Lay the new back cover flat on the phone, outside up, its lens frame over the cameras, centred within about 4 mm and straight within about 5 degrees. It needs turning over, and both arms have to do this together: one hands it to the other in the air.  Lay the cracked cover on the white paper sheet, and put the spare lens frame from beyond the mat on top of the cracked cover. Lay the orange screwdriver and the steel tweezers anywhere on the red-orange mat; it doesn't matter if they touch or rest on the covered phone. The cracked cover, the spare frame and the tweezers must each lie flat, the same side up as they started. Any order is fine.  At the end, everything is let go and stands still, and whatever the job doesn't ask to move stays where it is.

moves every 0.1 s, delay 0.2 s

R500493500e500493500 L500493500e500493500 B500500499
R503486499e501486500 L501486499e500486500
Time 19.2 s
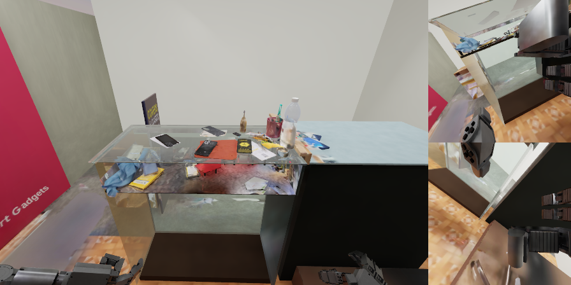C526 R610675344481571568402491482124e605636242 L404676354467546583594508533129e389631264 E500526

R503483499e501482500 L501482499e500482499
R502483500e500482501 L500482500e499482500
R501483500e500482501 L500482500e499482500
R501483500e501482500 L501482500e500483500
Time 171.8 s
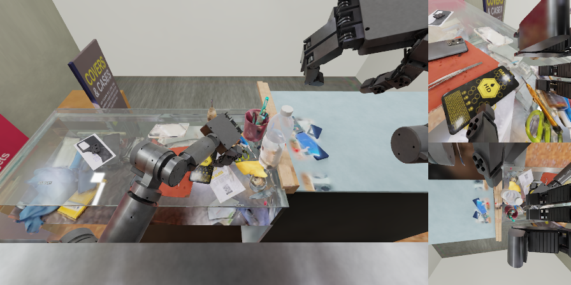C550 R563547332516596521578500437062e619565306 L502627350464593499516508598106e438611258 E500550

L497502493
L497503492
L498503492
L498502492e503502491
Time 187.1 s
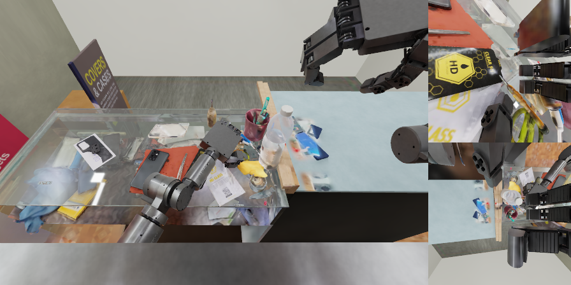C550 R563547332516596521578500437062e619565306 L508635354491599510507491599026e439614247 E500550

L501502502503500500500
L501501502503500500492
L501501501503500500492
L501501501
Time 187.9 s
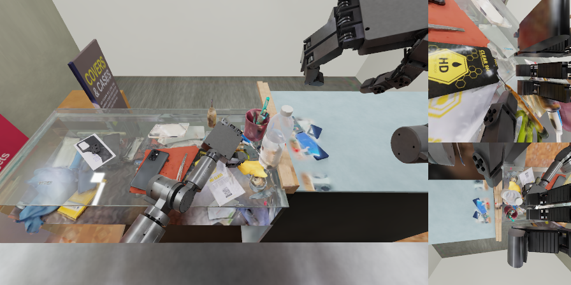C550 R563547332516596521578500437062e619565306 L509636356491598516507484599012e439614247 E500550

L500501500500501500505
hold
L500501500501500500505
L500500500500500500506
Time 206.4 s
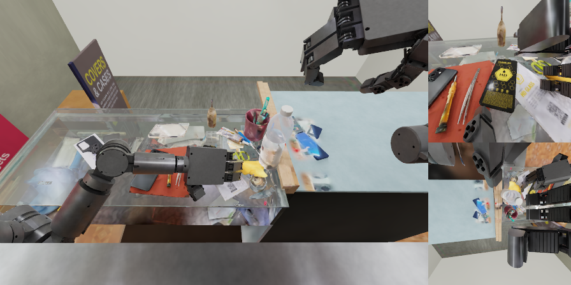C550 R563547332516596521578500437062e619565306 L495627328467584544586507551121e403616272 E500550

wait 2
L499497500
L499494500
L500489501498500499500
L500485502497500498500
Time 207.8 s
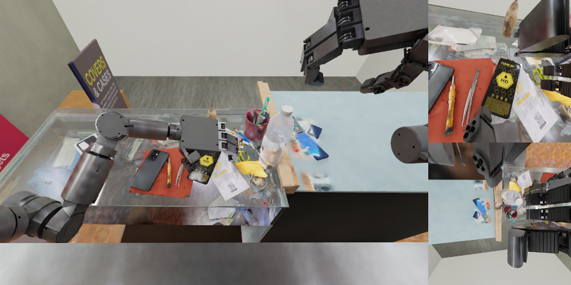C550 R563547332516596521578500437062e619565306 L493621338480598503583516553121e409608283 E500550

L499500517478497492500
L499501517480497492500e513480516
L499504512484497493500e510485511
L500508508488498495500
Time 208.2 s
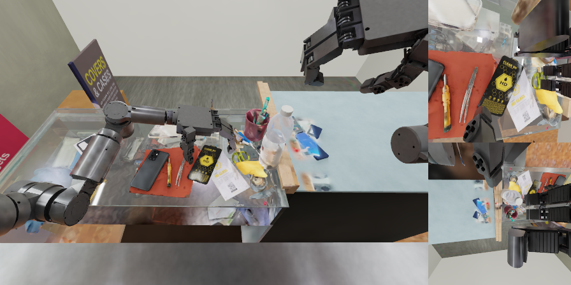C550 R563547332516596521578500437062e619565306 L492622345493594468583523551121e413601290 E500550

L500510505494499498500
L500510502
L500509501
L500506500
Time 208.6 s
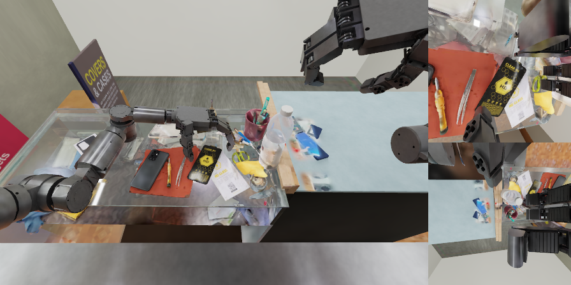C550 R563547332516596521578500437062e619565306 L492625348499589454583526549121e416596294 E500550

L500503500
hold
hold
hold
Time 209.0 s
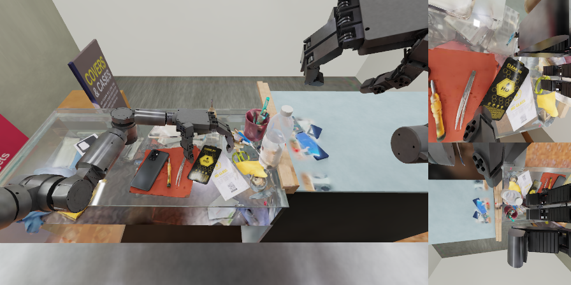C550 R563547332516596521578500437062e619565306 L492627348499589455583526549121e416596294 E500550

L501501500
L502502501500499499500
L502504502
L503506501
L503506501
L502505502499501500500
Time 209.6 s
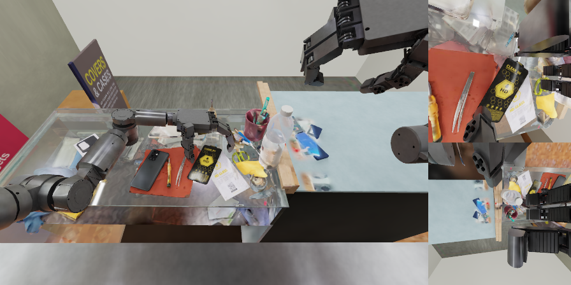C550 R563547332516596521578500437062e619565306 L493628349500589455583525550122e416595294 E500550

L501504502499501501500
L501501502499500502500
L500501501
L499501500
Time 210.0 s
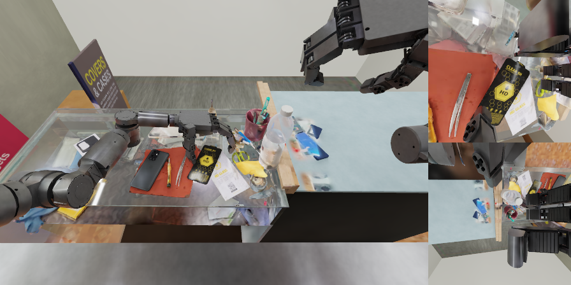C550 R563547332516596521578500437062e619565306 L493630349500588453583526549122e417593295 E500550

L498501498
L497501498
L496501497
L495501497
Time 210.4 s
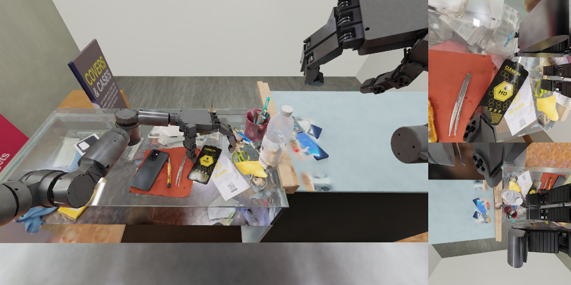C550 R563547332516596521578500437062e619565306 L494629349499589454583526549122e417593295 E500550

L496501498
L496501498
L498501498
L499501499
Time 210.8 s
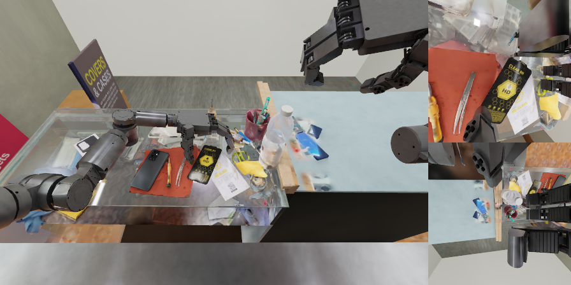C550 R563547332516596521578500437062e619565306 L492629348499589454583527549122e416595294 E500550

hold
hold
hold
hold
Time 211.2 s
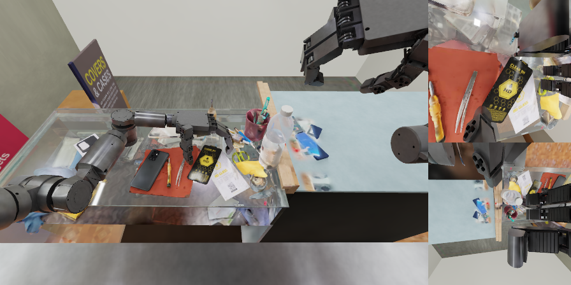C550 R563547332516596521578500437062e619565306 L491629348499589454583527549122e415596293 E500550

L499501500
hold
L499501499499501500500
L498501499
L497500498
L496501497
L496501498
L496501498
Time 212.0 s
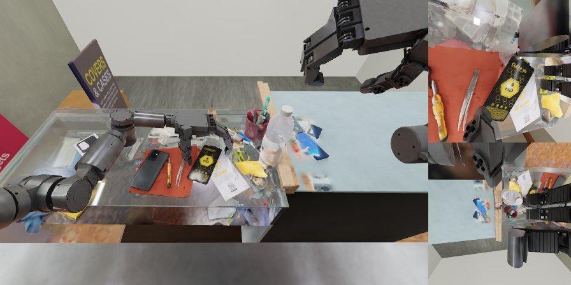C550 R563547332516596521578500437062e619565306 L490629347499588453583527548122e415596294 E500550

L497501499
L498501499
hold
hold
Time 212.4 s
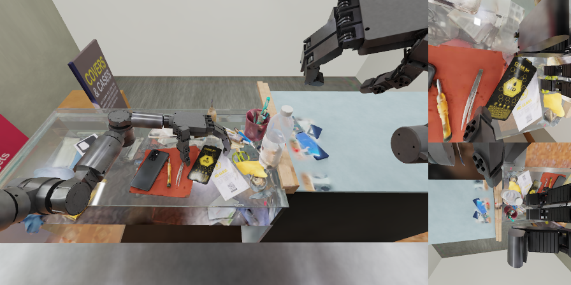C550 R563547332516596521578500437062e619565306 L489630347498588453583527548122e414598293 E500550

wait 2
L501501499502499498500
L502501498503498496500
L504501498504497495500
L506501499505497494500
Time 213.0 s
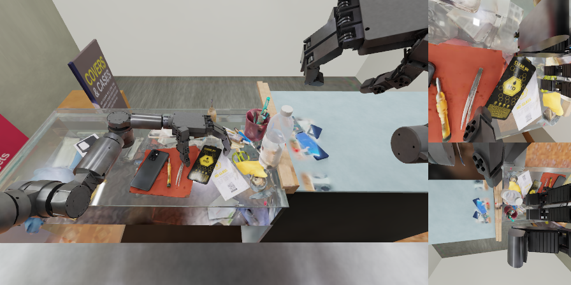C550 R563547332516596521578500437062e619565306 L489629346501589454584524549122e414600291 E500550

L508502501503498496500
L510501502501498497500
L508501504499500500500
L506502505497502504500
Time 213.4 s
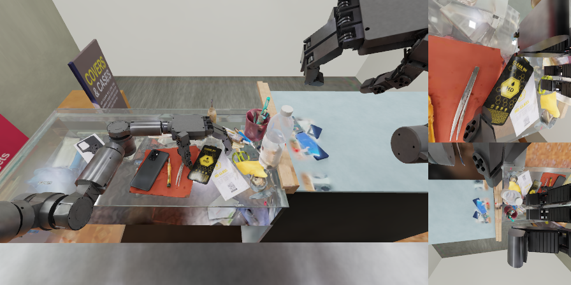C550 R563547332516596521578500437062e619565306 L491631346508591459583517554122e414604287 E500550

L503502505497502505500
L501501504497502504500
L499502503498502503500
L499501501499501502500
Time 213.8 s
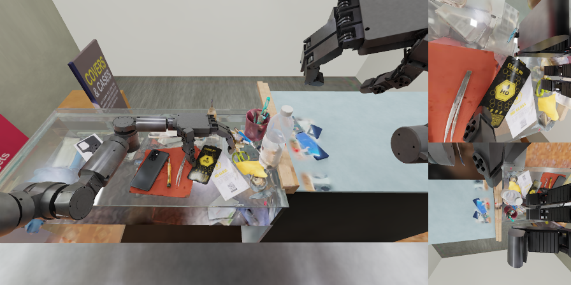C550 R563547332516596521578500437062e619565306 L493631348504589456583522551122e416599291 E500550

hold
L499501500
L498501499
L498501498
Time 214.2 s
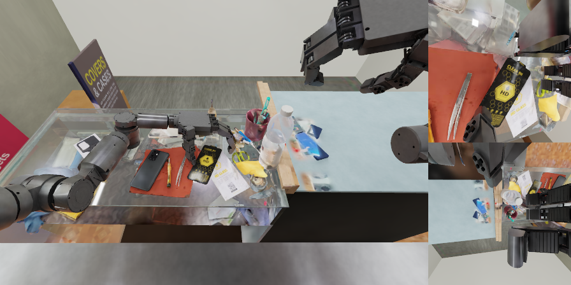C550 R563547332516596521578500437062e619565306 L493630349501589455583524550122e417596294 E500550

L497501498
L496501497
L496501498
L497501498
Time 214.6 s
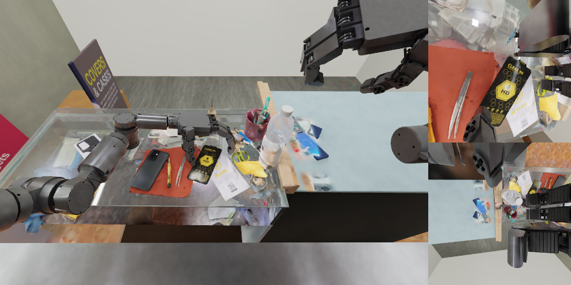C550 R563547332516596521578500437062e619565306 L493630348501589455583524550123e416597293 E500550

L498501498
L498501499
hold
hold
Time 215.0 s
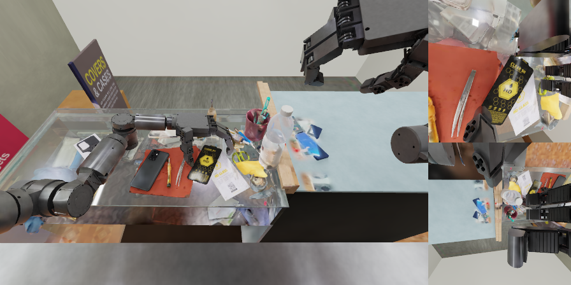C550 R563547332516596521578500437062e619565306 L492631347501589455583524550123e415598292 E500550

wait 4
L498501499
L498501498499501501500
L497501498
L496500498
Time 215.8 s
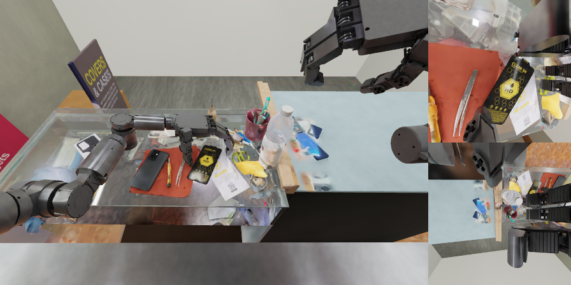C550 R563547332516596521578500437062e619565306 L491631347501589455583524550123e415599292 E500550

L497501498
L498501498
L498501499
hold
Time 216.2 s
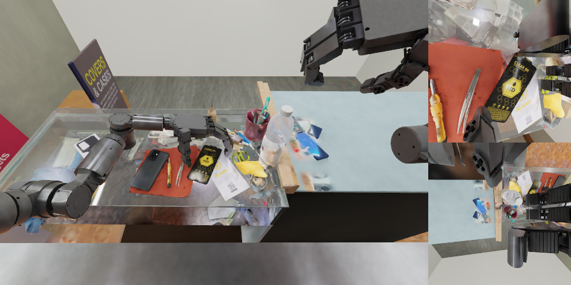C550 R563547332516596521578500437062e619565306 L490631346500589454583525549124e414599292 E500550

hold
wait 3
L500497500
L500494499
L499488499
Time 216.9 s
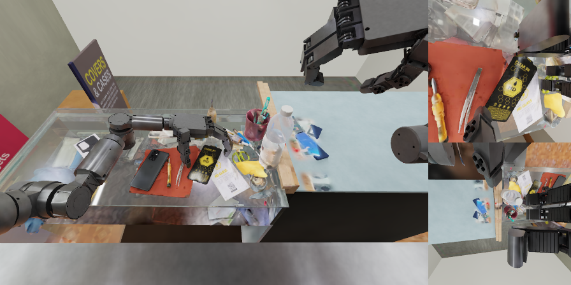C550 R563547332516596521578500437062e619565306 L489631346500589454583525549124e414599291 E500550

L499483499
L498478495504499502500
L496473490507499503500
L493471484510499504500
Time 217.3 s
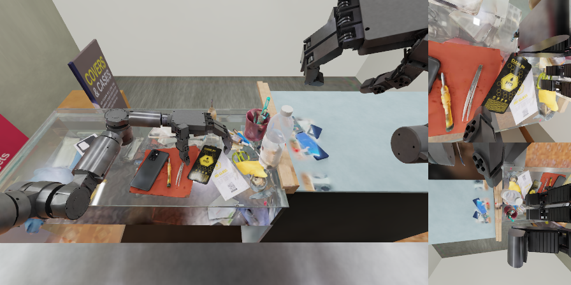C550 R563547332516596521578500437062e619565306 L489624345499589455583526549124e413600291 E500550

L491470479512498505500
L491470477514498505500
L490470476515498506500
L491473479513498505500
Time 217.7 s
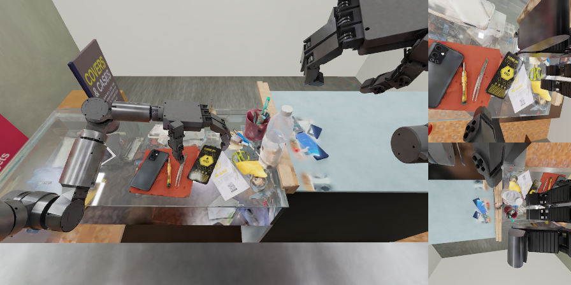C550 R563547332516596521578500437062e619565306 L486610337495595469580523555123e408606287 E500550

L492477482511499504500e498501500
L494484487508499503500e501500501
L497490493505499502500
L499496497
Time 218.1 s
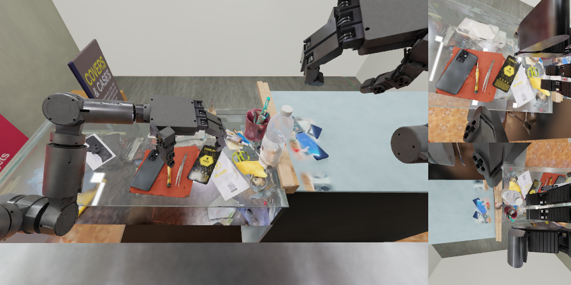C550 R563547332516596521578500437062e619565306 L482599328488598486577518561123e405607285 E500550

hold
hold
hold
hold
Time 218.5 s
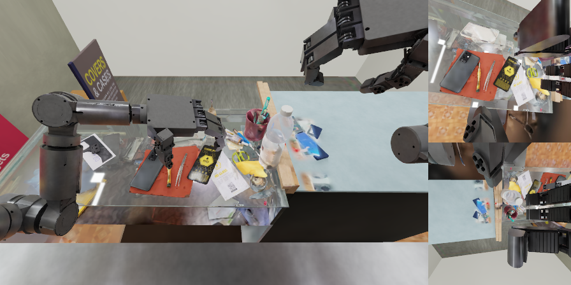C550 R563547332516596521578500437062e619565306 L481598327487599488577517562123e405607285 E500550

hold
hold
hold
hold
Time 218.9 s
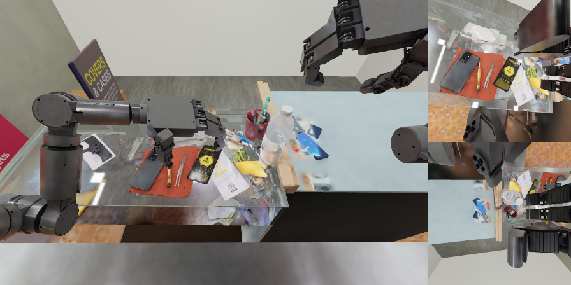C550 R563547332516596521578500437062e619565306 L481598327487599488577517562123e405607285 E500550

hold
hold
hold
hold
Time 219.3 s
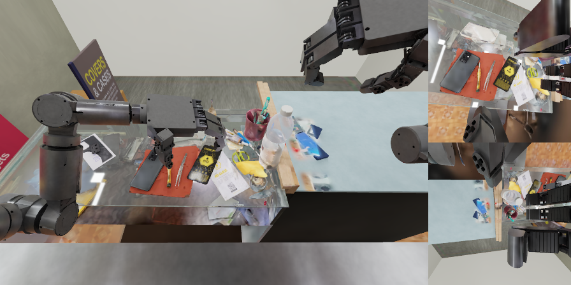C550 R563547332516596521578500437062e619565306 L481598327487599488577517562123e405607285 E500550

hold
hold
hold
hold
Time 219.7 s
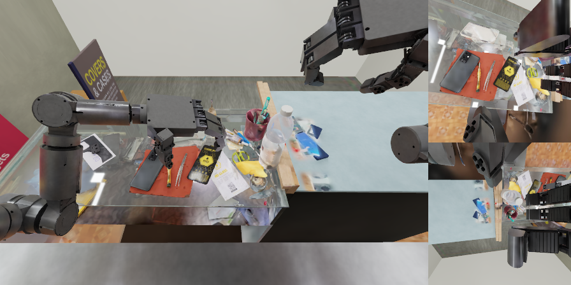C550 R563547332516596521578500437062e619565306 L481598327487599488577517562123e405607285 E500550

done
